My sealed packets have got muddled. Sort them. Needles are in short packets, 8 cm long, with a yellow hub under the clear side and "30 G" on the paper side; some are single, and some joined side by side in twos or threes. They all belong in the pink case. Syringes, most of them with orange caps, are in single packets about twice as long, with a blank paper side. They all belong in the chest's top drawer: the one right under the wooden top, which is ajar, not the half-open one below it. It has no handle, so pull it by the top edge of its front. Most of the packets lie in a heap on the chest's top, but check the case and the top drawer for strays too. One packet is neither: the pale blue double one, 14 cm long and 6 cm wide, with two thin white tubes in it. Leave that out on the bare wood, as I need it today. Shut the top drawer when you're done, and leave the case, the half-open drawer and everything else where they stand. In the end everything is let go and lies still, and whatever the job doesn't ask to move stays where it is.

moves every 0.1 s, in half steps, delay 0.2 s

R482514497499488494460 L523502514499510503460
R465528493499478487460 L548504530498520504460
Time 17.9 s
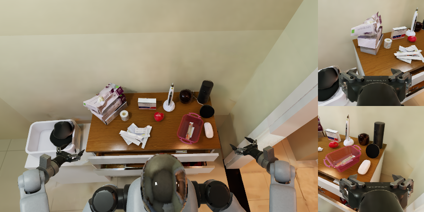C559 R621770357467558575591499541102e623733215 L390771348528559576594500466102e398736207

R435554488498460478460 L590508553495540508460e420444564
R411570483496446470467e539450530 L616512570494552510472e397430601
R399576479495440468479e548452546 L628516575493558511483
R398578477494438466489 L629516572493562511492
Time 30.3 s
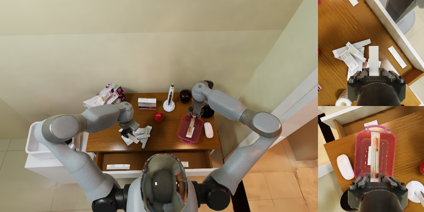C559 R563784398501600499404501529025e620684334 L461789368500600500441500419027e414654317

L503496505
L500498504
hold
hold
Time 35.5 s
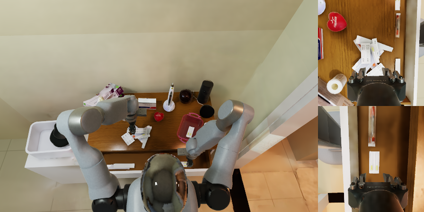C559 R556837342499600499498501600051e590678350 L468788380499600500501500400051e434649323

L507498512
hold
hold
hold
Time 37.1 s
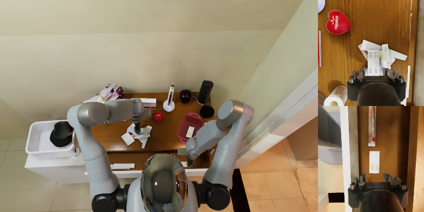C559 R556837342499600499498501600051e590678350 L473804385500600501503501400050e435661336

L500502500500500500488
L500500500500500500488
L500500500500500500488
L500500500500500500488
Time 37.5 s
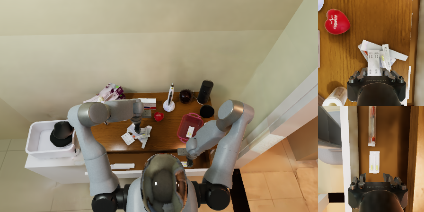C559 R556837342499600499498501600051e590678350 L473805385500600501503501400037e435662337

L500500500500500500494
R478504499501502502500 L500500500500500500494
R456508501 L500500500500500500494
R460532498e472540528 L500482500500500500504
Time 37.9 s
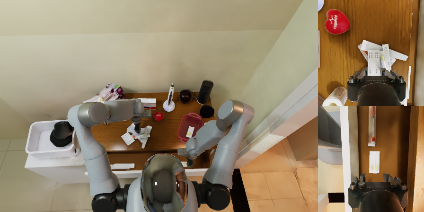C559 R556837342499600499498501600051e589679351 L473805385500600501503501400036e435662337

R472554503500500500500 L500466500
R488554500 L499440503
R494542501 L498424501
R499528503 L500434504
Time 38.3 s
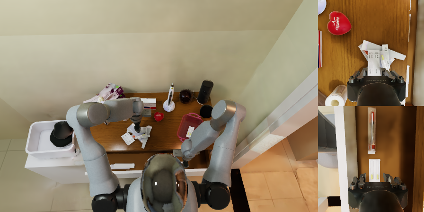C559 R549844341499600500499500600051e585686355 L473800385500600500503500400036e435660334

R499518503 L499452503
R502510503 L498476501
R500504504e509508499 L499492503
R499504503e509508499
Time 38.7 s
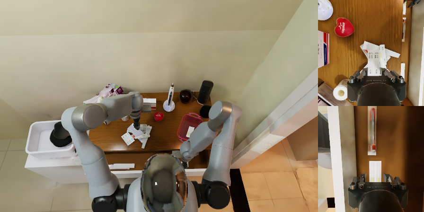C559 R549848341499600499499501600051e584691358 L473789385500600500503500400036e434654329

R499504503
R501504502
R501504502
R499504503
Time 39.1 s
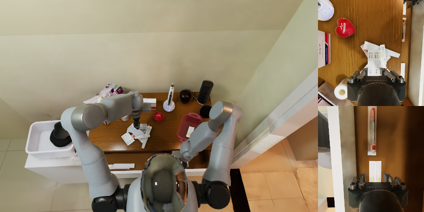C559 R549848341499600499499501600051e585692358 L473789385500600501503501400036e434654328

R499504503
R501504502500502500494 L525494504500502496500
R501502502500502500494 L551488504501504490500
R500502504500500500488 L596478508502508485500
R500502504501500502488 L625474511504510479500
R500504504501500502488 L641478514505512476500
R500502504501500502488 L638484513506512475500e506530534
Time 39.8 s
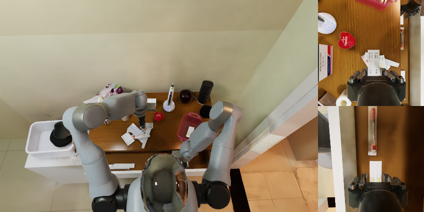C559 R549848341499600499499501600043e585692358 L487786386508600501500501400036e435655330

R501500506502502499488 L643492513506514475500e506542541
R502498503500502500494 L642496511504512475500
R501498502500500500494 L643498513504512475500
R500500504500500500494 L643496513504512475500
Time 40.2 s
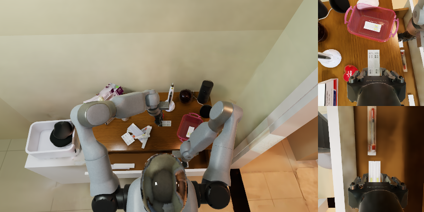C559 R549848341499600499500501600037e585691357 L516783388526596503492506401036e438661336

R501482502500500500504 L639500515504512475500e522566549
R501464502 L637502516505512474500e519578552
R500428500 L609530512502506480500
R497400499 L581558507503504489500
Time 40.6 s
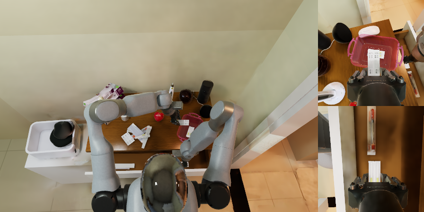C559 R549846342499600499500501600037e586688356 L545783391543590503484511402036e445671345

R496378505 L543586502e518582538
R498372504 L520594502e503590536
R498380504 L509576499497500499514
R498392504e495396401 L507552500499500498513
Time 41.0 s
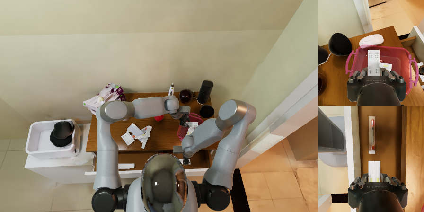C559 R549825341499600498500502600037e589670345 L559796392550587503482514403036e450686353

R498424504e479420422 L507524503500500500510
R502448508 L500510500e488528507
R503476501 Le484522505
R501492502
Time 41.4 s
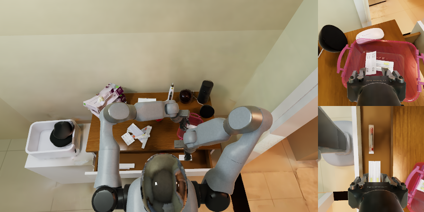C559 R549807342499600499500501600037e590652329 L560806392549587503482514403048e451695356

hold
hold
hold
hold
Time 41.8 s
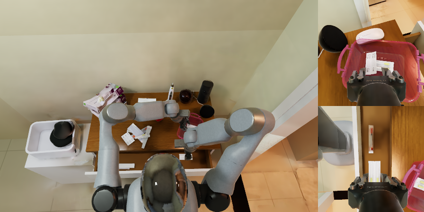C559 R549805342499600499500501600037e589650326 L560806392550587502482513403048e449697357

L497472499
L495446499
L484408500
Re479490496 L472390496e452444478
R499474503500494500500e483474468 L433418489499490505494e434446472
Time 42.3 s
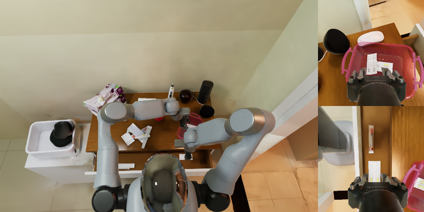C559 R549805342499600499500501600037e589650325 L559798392549587502482513403048e447693355

R503450505502486499500 L400460476496482512494
R499414522503476501500 L372494465493480516488
R498390527501470502500 L365506461493482516489
R498408555505464501500 L358512461492480518493e438442446
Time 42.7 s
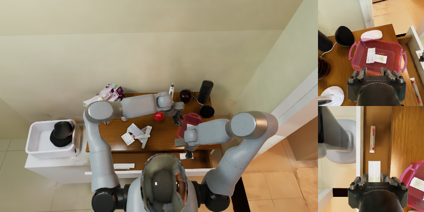C559 R549798341499600498492502600037e588645318 L543784390544589505490511401042e434682349

R500442567505460501500 L361510462492480518500e451436441
R505470583502448503500e527518521 L359508467494480517500
R510484603502436503500e532532546 L357512467492478518500
R509496613499432503500 L361510462491478517500e456456438
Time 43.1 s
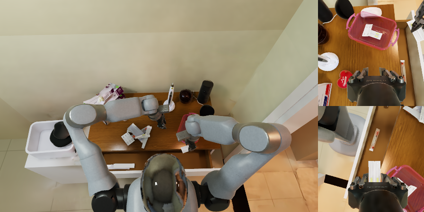C559 R550783350500600498462502592037e591641307 L514785384532594507505505400034e421672338

R510500618500432500500 L364508462491480517500e472444433
R509508597501440502500 L368508469494480517500
R506514573501448502500e518538550 L378508470495480515500
R504536549498470501500e516544554 L411506476494486510500e496466458
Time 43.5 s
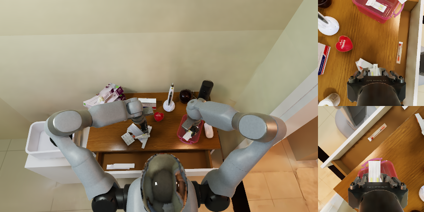C559 R553782371500600499422501562037e594647318 L485787378519598506520502402034e412664326

R500558539498488501500 L442506481495492508500e514466473
R500582519 L473502490
R499594505 L490502494
R501580495496500500514 Le536472495
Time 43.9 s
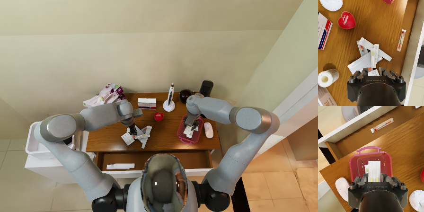C559 R554790382500600500411500546037e596655328 L469788374512599504528501404034e411658319

R501558495496500500513e504536535 Le550464494
R500528500500500500510e506522518 L496500500
R497510499 L496502498
hold
